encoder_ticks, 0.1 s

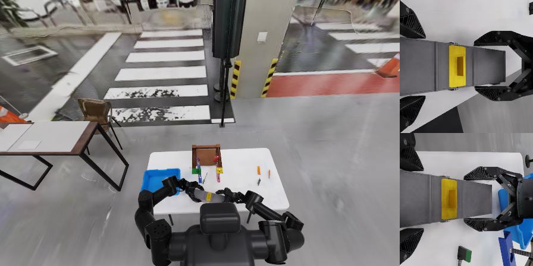R joints -16 -45 53 -98 -19 13 30, 361 -43 42, 21 76 -61, 96 -27 0, 83. L joints -53 38 -89 -68 24 -11 -51, 387 57 35, -19 -68 -71, -96 27 0, 83. Camera -84 47 1376, 65 1 -76, -2 -100 -3
1865,1536,2655,937,1829,2191,2386,83,1448,2479,1038,1273,2324,1924,1465,83

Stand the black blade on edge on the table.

1881,1473,2632,846,1805,2222,2366,84,1439,2501,1041,1249,2330,1930,1456,84
